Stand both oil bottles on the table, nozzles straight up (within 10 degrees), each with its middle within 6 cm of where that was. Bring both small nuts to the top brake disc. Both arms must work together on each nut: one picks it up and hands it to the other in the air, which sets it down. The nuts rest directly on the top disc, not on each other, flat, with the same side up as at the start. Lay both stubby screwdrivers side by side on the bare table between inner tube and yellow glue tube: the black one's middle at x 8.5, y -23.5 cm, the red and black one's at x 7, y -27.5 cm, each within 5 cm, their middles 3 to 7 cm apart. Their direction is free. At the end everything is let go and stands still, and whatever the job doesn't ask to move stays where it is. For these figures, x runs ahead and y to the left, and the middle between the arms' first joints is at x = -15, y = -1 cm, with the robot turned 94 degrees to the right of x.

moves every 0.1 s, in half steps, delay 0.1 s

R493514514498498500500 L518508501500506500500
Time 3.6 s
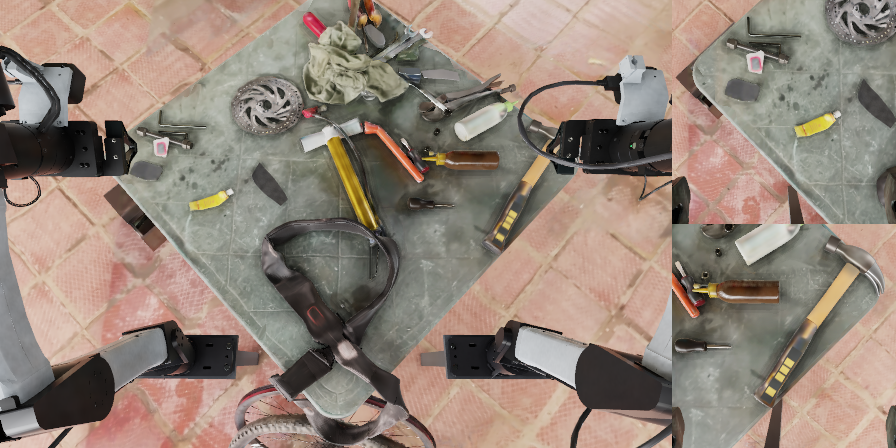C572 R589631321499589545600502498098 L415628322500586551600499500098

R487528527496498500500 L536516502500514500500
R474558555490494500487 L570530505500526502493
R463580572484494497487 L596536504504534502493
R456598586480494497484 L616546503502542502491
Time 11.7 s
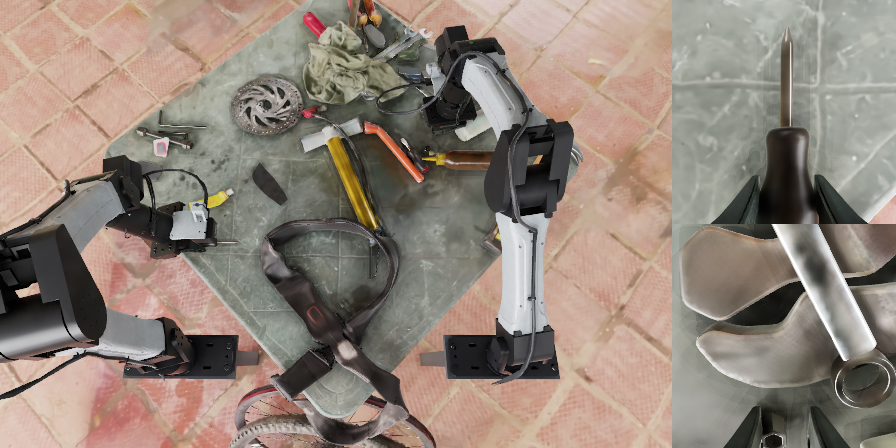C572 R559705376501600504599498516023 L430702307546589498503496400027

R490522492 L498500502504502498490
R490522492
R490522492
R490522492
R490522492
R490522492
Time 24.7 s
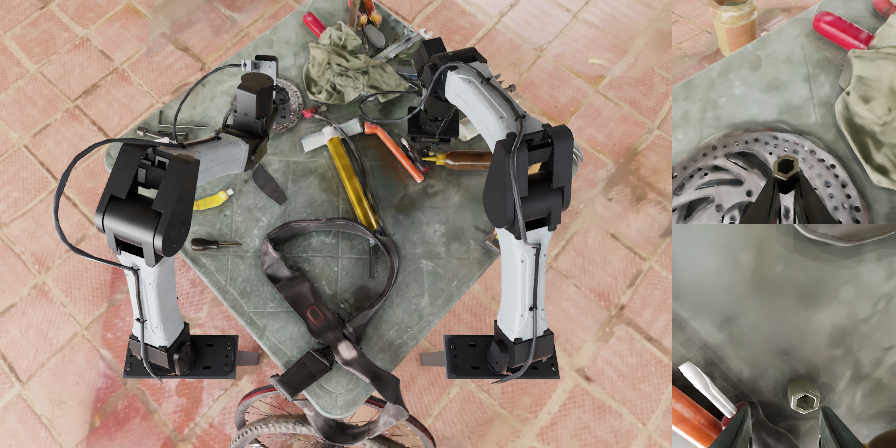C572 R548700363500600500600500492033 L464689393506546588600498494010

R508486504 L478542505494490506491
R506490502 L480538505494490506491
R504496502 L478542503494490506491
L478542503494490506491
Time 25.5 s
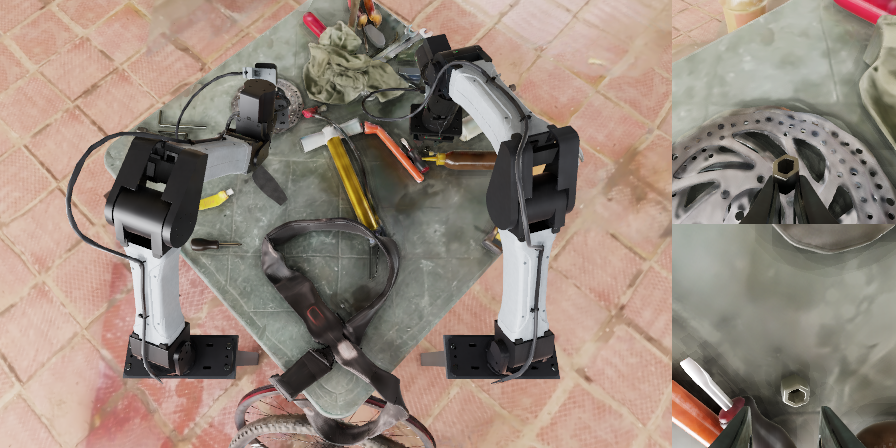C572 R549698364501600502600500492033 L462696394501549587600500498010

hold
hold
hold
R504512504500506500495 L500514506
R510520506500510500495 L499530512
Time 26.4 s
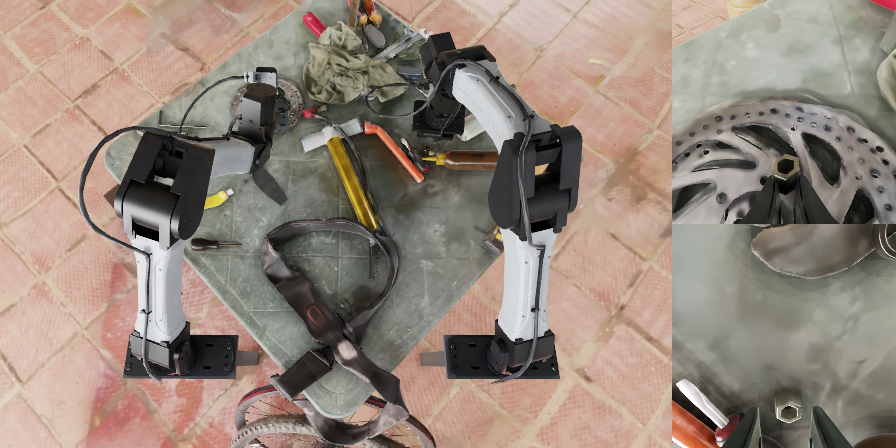C572 R551699367500600506599501487025 L461701395500549587600501500010

R503550488490506498500 L504512500
R501552488490504498500 L502508500
R501548488490504498500 L502508498
R501546488490504498500 L502508498
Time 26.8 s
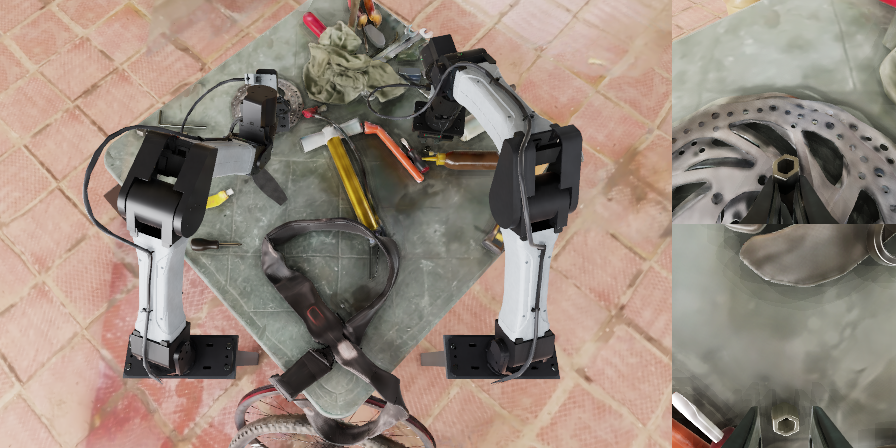C572 R551700367500600507599501486025 L461703396500548587600501500010

R501542488490504500500 L502508498
R501540488490502500500 L502508498
R501540488490502500500 L502508498
R501540488490502500500 L502508498
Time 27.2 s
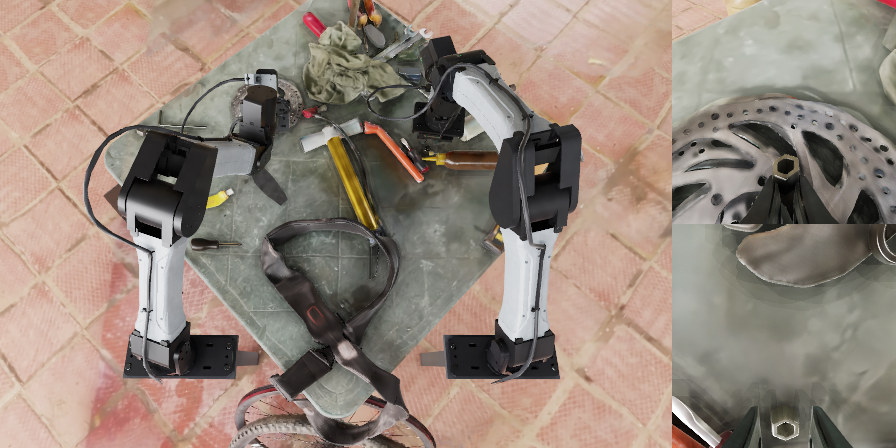C572 R552701367500600506599501485025 L461703396500548588600500500010

R501534488490502500500 L502508498
R498520492494502500500 L500506498
R498506498 L500506498
R498504498 L500506498
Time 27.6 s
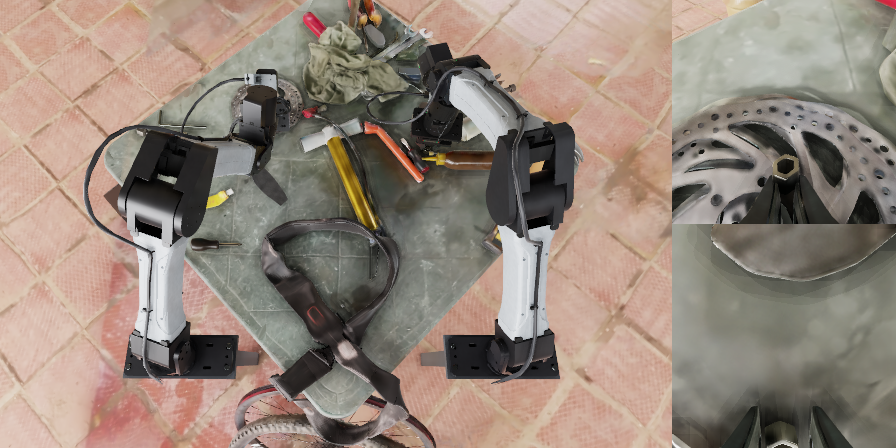C572 R552705366501600503599500485025 L461703396500548588600500500010

R498506498 L500506498
R498506498 L500506498
R498504498 L500506498
R498504498 L500506498
R498504498 L500506498
R498506498 L500506498
R498504498 L500506498
R498504498 L500506498
R498506498 L500506498
R498504498 L500506498
R498504498 L500504498
R498504498 L500504498
R498504498 L500504498
R498504498 L500504498
R498504498 L500504498
R498504498498500500475 L500496498498500500514
R498504498498500500475 L500488500500500500512
R498502498500500502487 L500484500500500500509
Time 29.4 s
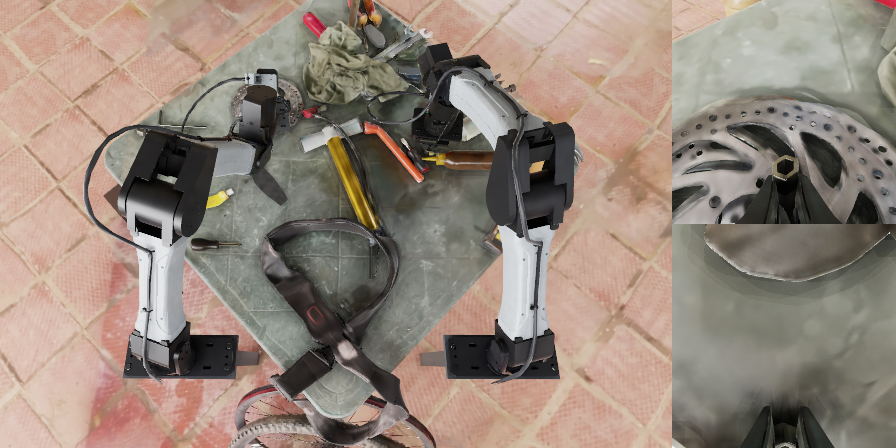C572 R552705366502600503599499484014 L461702396502548588600500498016

R498502500500500502487 L496482500
R496484502498500500487 L496464498
R496468506 L496444498
R483432511502506502490 L509410482504500498500
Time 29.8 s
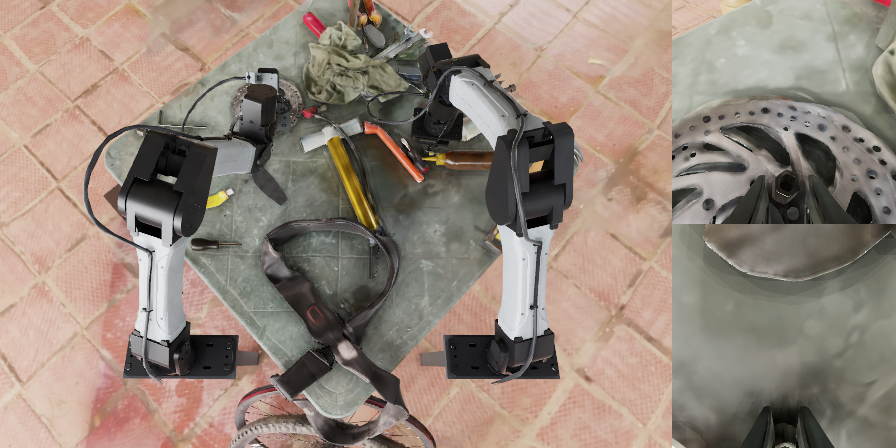C572 R552705365502600501599498484014 L462703396502550587600500498021

R469398517508510502490 L523380469510506496500
R432388503516528503490 L551368440520516493500
R399400481518544501490 L576360417531526489500
R376408452514554499490 L597372398533536487500
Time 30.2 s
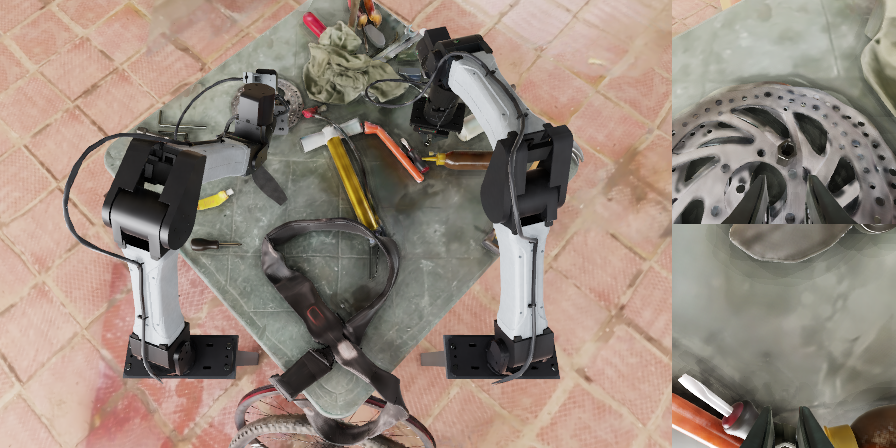C572 R549697364503600497597497475014 L463696389505552585600501494021

R370390452520562499490 L597388388529538489500
R387380465526564499490 L591394388527538489500
R403380470528564499490 L589392388529538489500
R431396481528554501490 L591392388529538487500
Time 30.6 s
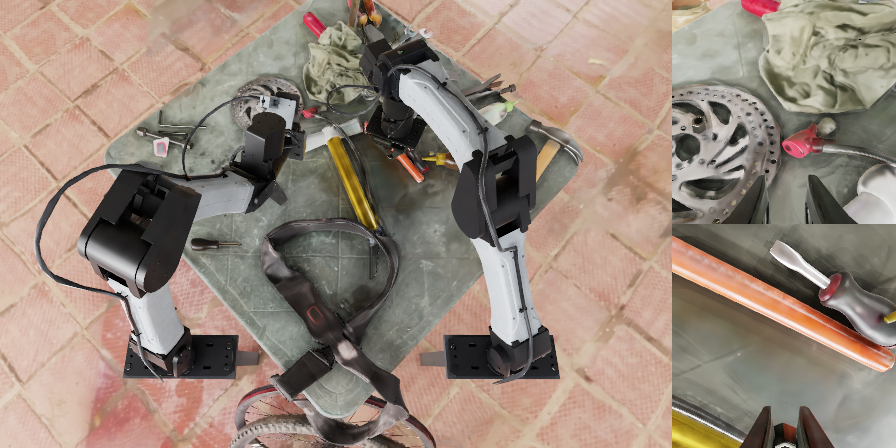C572 R528690353506600494588492452014 L478687371525543587596498474021

R448414490526544501490 L589396384529538487500
R474432497520528501490 L587398382529536487500
R488440507518518503490 L585400382529536487500
R496452508516508501490 L581422386529536487500
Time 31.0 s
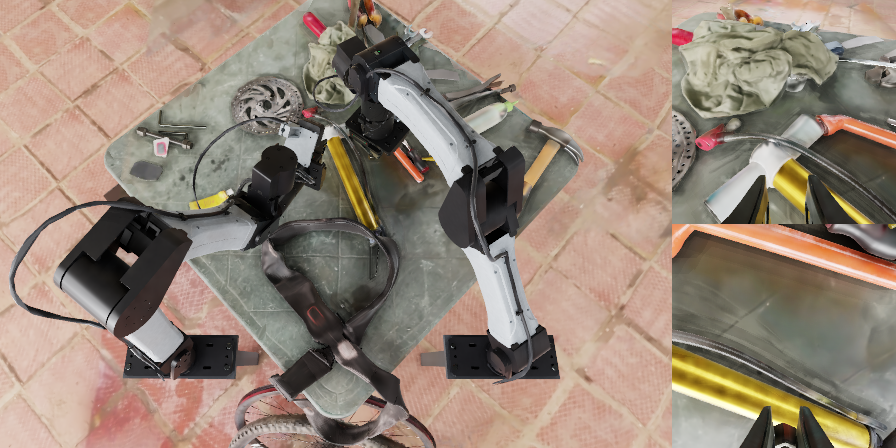C572 R520683350506600498576494435014 L493679352545533583588497453021

R498458508514502501490 L575446389529538487500
R498460506514500501490 L565488439520530491500
R498460506514498501490 L559518487516522493500
R498462506512498501490 L547522516508512496500
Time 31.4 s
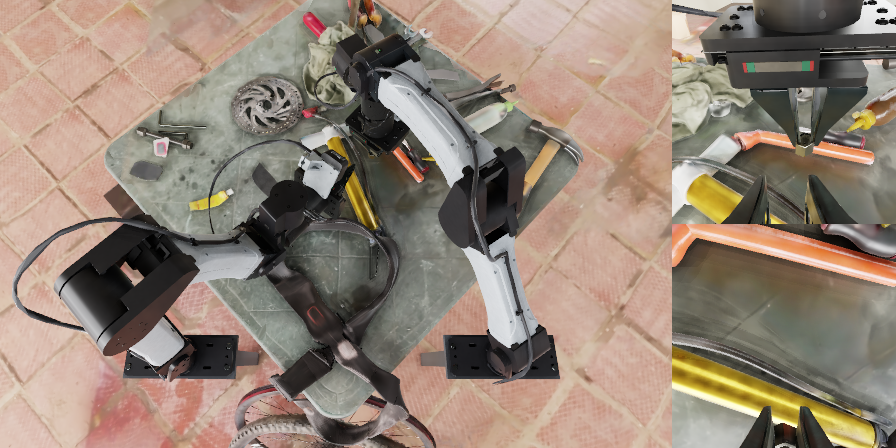C572 R520682350506600499574495433014 L505676338562521576578498437021

R496464504510498502490 L545496528508506496500
R496466504510498504490 L535450524512504491500
R500478500506500502490 L521444515513502489500
R500490498 L512454505510500492500
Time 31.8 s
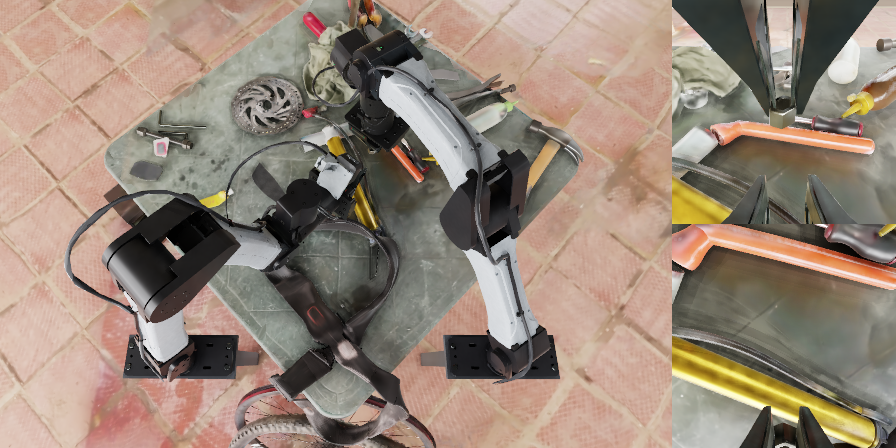C572 R520678351506600504574498433014 L511683341565523573575499434021

R502506496 L508456504510500492500
R500510498 L508456504510498492500
R500510498 L508456504510498492500
R500510498 L506456504508498492500
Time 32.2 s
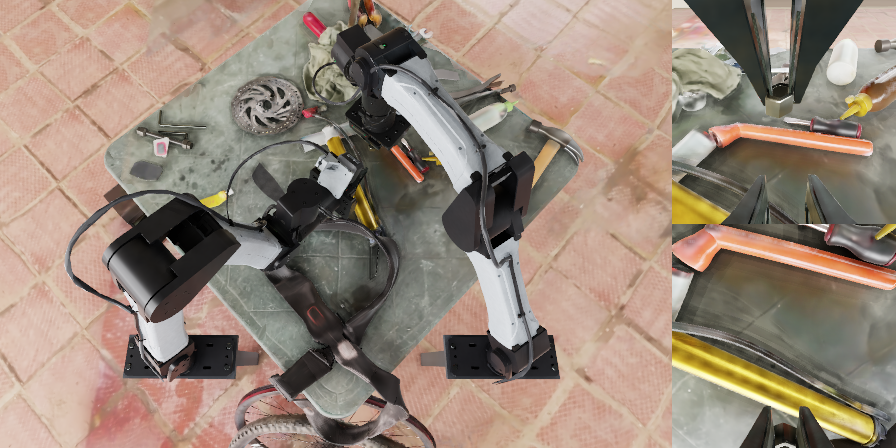C572 R520676351505600506574500433014 L511683341565523573575500433021

R500510498 L504462504508498492500
R500510500 L502466502506498494500
R500510498 L500472502504498494500
R500510498 L498480502
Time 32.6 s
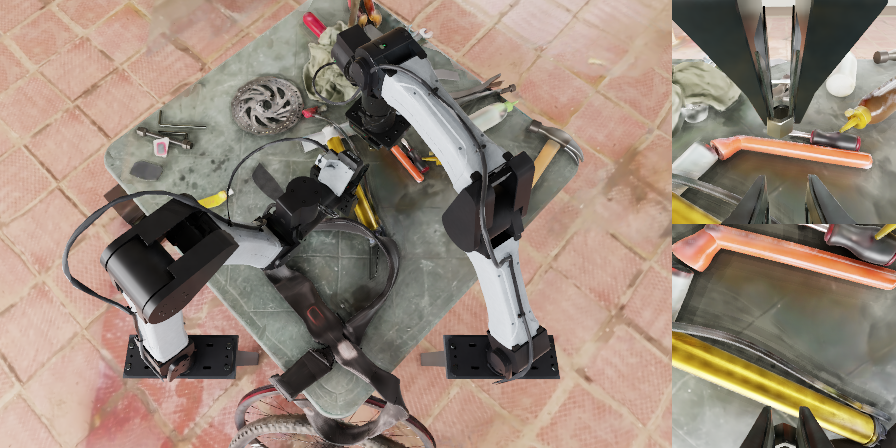C572 R520676351505600506574500433014 L512679342565519573575499434021

R500510498 L500494502
R500510498 L500500500
R500508498
R500508498
R500508500
R500508500
R500508500
R500508500
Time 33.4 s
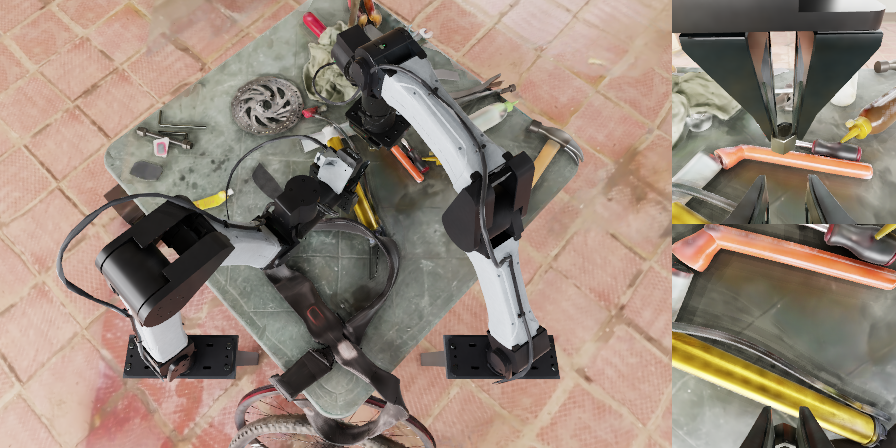C572 R520676351505600505574500433013 L512677342565517574575500434021

R500506500
hold
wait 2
L510500510
L517498521
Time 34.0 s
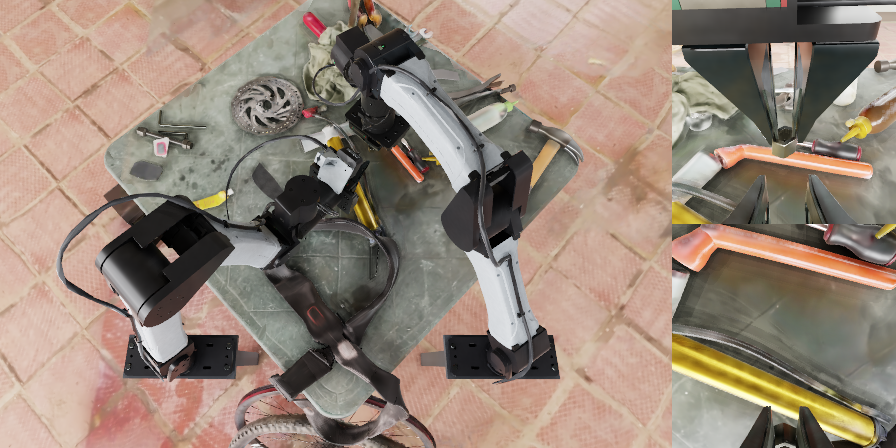C572 R520677351506600505574499433013 L512677342565518574575499434021

L523502525
L521516525
L515536521496500506500
L511540517496502506500
